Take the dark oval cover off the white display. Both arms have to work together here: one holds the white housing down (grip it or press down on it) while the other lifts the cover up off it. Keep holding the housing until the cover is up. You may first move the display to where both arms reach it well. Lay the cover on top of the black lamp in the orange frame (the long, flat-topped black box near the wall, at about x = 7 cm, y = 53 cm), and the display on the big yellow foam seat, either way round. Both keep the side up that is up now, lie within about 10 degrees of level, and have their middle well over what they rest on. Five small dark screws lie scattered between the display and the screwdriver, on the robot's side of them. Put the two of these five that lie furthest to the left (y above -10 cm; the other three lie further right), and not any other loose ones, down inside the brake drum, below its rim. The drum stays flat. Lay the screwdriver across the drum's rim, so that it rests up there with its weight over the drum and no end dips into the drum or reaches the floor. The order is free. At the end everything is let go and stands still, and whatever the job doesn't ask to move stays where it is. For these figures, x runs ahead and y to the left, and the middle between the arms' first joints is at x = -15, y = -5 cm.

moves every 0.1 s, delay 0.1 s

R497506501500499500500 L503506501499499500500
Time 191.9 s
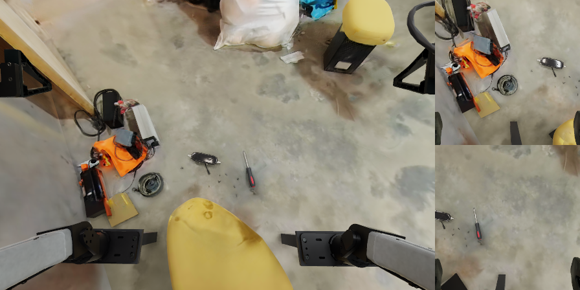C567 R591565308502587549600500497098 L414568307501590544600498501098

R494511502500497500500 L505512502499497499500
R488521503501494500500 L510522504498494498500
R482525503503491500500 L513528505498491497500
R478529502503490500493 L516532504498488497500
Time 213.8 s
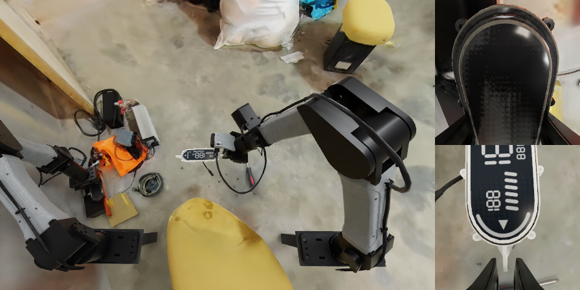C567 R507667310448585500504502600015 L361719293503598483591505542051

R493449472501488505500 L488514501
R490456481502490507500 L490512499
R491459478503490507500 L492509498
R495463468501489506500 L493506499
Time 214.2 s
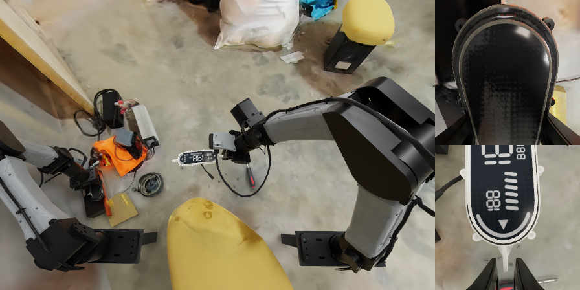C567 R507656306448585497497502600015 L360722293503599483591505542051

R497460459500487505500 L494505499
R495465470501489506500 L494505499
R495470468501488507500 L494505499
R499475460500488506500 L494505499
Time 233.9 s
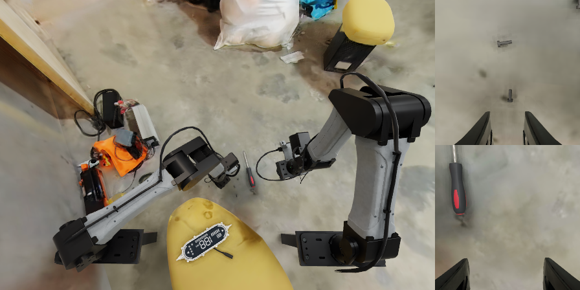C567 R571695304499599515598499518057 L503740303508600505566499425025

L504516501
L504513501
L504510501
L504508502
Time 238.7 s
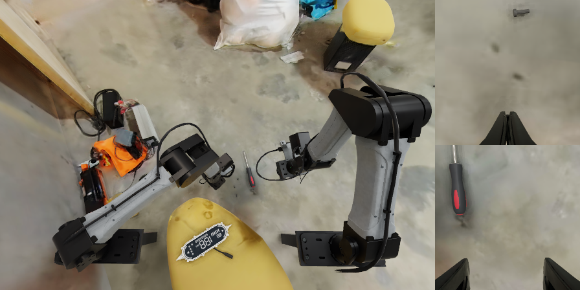C567 R571695304499599515598499518057 L495738302506600504567499426004

L488470515502498496500
L483472515502495494500
L474470514501492494500
L486472518502494495500
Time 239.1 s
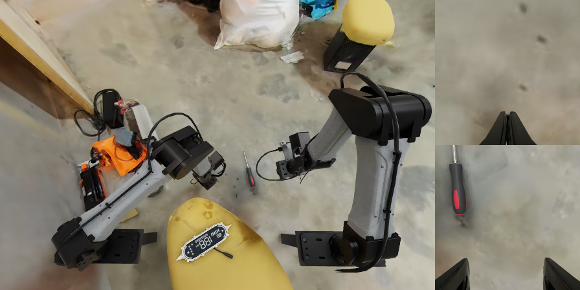C567 R571695304499599515598499518057 L485734300505600503571498429004

L486474518503493494500
L485476519504491492500
L474477517502487492500
L482479517502490493500
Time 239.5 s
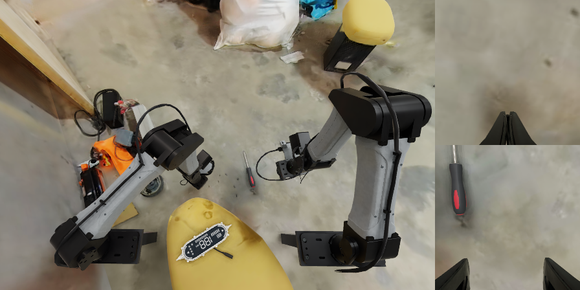C567 R571695304499599515598499518057 L475732300507600503577496436004

L482480516502490493500
L482479517503489492500
L473479517503487492500
L482481518503490493500
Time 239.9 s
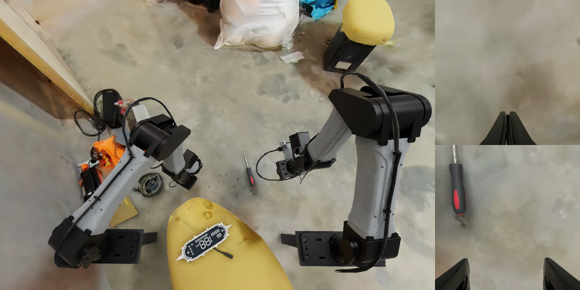C567 R571695304499599515598499518057 L464732299510599503584493447004

L481481518503490493500
L478481517504490493500
L470481518504487492500
L478483516503491494500
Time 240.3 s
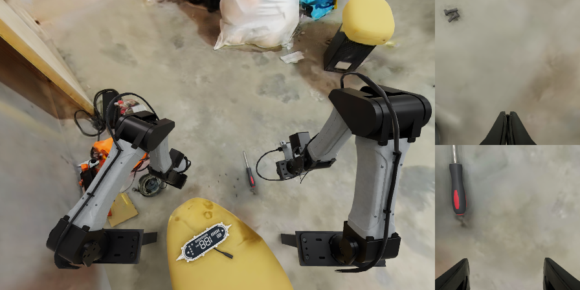C567 R571695304499599515598499518057 L454731299513599505591490460004

L479484516503492494500
L475484517504492493500
L465484514503489493500
L475485513503493495500
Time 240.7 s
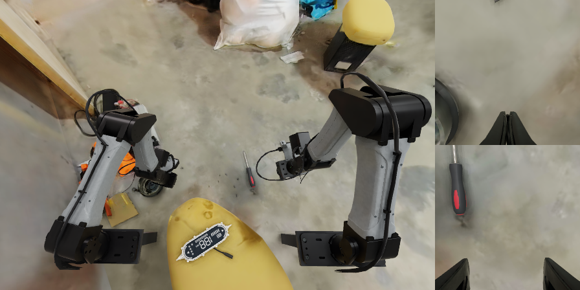C567 R571695304499599515598499518057 L444730299516598506595486473004

L476486513504494495500
L473486513505493494500
L470486512504492494500
L471490510503492495500
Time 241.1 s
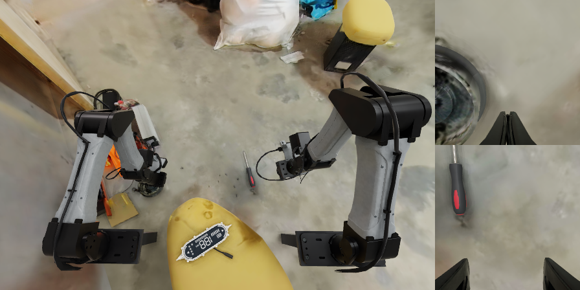C567 R571695304499599515598499518057 L434729299519598508597482485004

L478493511504495496500
L483494510503497496500
L489500508503499497500
L495504507502501497500
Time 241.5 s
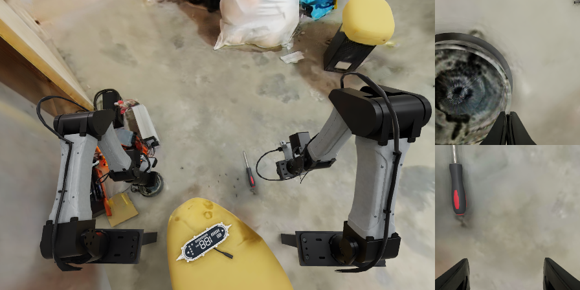C567 R571695304499599515598499518057 L426729300521597511598480493004

L498507505502501498500
L498505505
L497501505
L497501507
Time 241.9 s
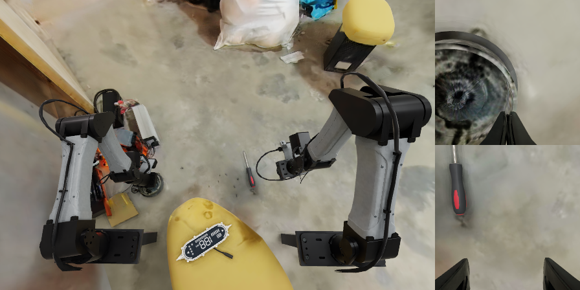C567 R571695304499599515598499518057 L426732299521597510598479493004

L497502508502500498500
L498503507
L498503506
L499500506
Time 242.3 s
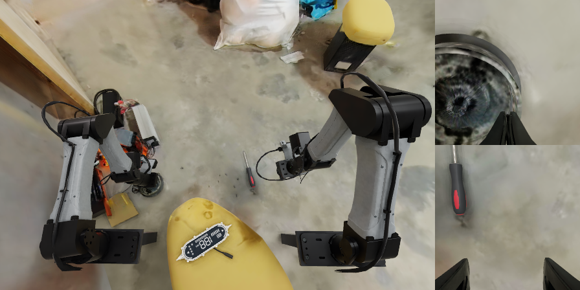C567 R571695304499599515598499518057 L425735300521597511598479493004

L499497506
L498495506
L498495506
L498495506
L498495506
L498495506
L498495506
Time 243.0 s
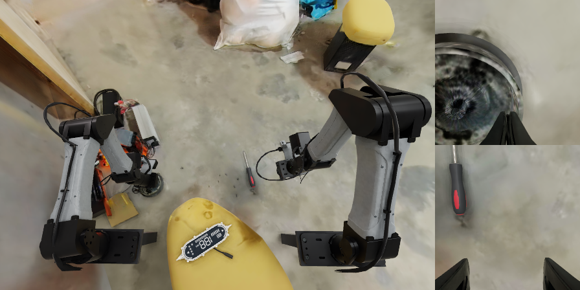C567 R571695304499599515598499518057 L425736300521597511598479493004

L499495506
L500495507
L500496507
L499496507
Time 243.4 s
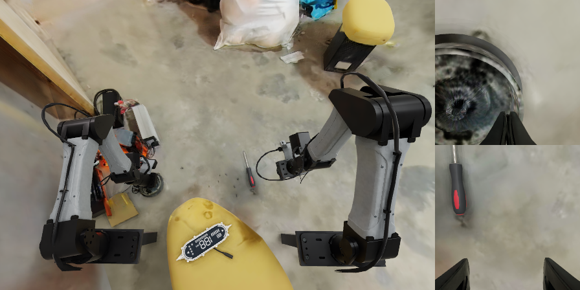C567 R571695304499599515598499518057 L425735300523597511597478493004

L499496507
L499496507
L499496507
L499496507
L499496507
L499496507
L499496507
L499496507
L499496507
L499496507
L499497506
L499498503
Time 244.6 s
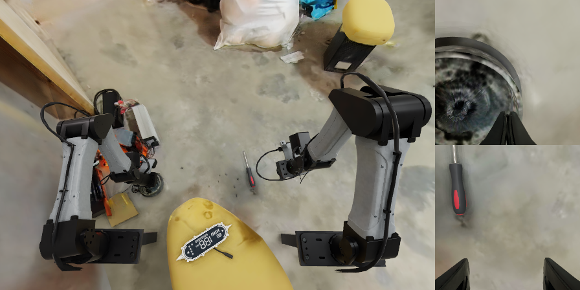C567 R571695304499599515598499518057 L425735301523597512597478493004

hold
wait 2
L496504502501499500500
L493507503501497500500
L494512502
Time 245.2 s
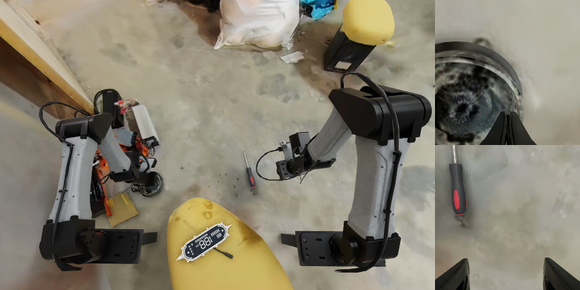C567 R571695304499599515598499518057 L424735302523597513597478493004

L497516498
L501516491
L503518481495500499500
L504520477494500499500
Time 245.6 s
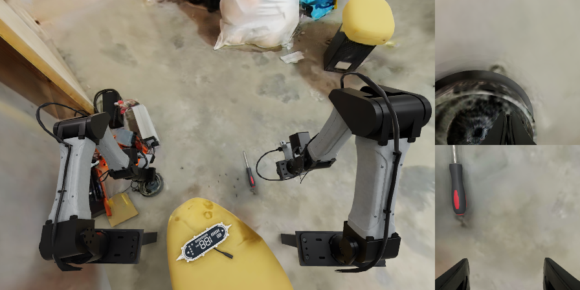C567 R571695304499599515598499518057 L422736307522596517598479494004

L504520479495500499500
L503520480496500500500
L503520480496500500500
L503519480496500500500
